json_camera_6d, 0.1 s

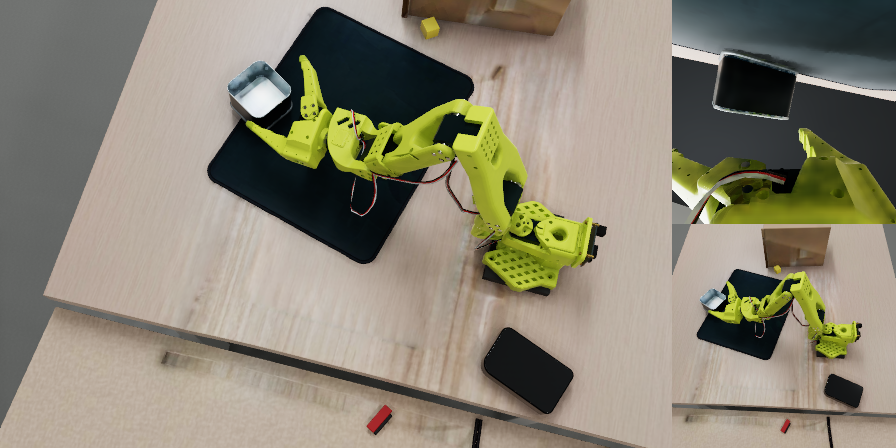R -89 -131 849, -88 -32 35, -37 93 -9, 88. Camera 825, 0 -32 -95
{"arm": {"position": [-0.089, -0.131, 0.849], "rotation": [0.298, 0.208, 0.932, -0.367, 0.926, -0.089], "gripper": 0.088}}

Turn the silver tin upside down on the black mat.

{"arm": {"position": [-0.105, -0.144, 0.854], "rotation": [0.183, 0.352, 0.918, -0.429, 0.869, -0.247], "gripper": 0.088}}
